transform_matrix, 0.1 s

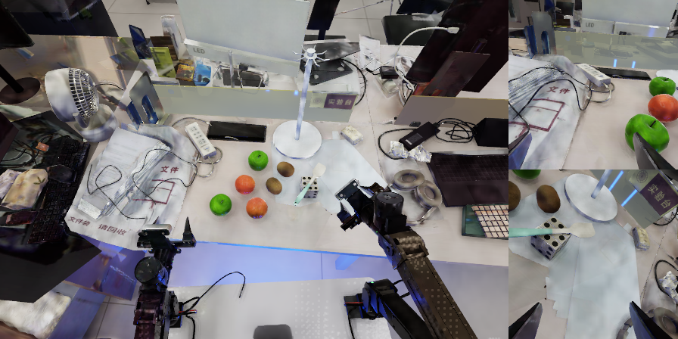R 279 -266 181, 80 12 -58, 46 -75 47, 74. L 243 287 160, 99 -6 -11, -5 -100 2, 88. Camera -82 30 934, 54 0 -84, -4 -100 -3
right matrix: 0.384 0.458 0.802 0.279 0.645 -0.754 0.121 -0.266 0.660 0.471 -0.585 0.181; gripper: 0.074
left matrix: 0.110 -0.055 0.992 0.243 0.016 -0.998 -0.057 0.287 0.994 0.022 -0.109 0.160; gripper: 0.088

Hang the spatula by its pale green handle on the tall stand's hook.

right matrix: 0.239 0.749 0.618 0.291 0.885 -0.430 0.179 -0.238 0.400 0.505 -0.765 0.174; gripper: 0.066
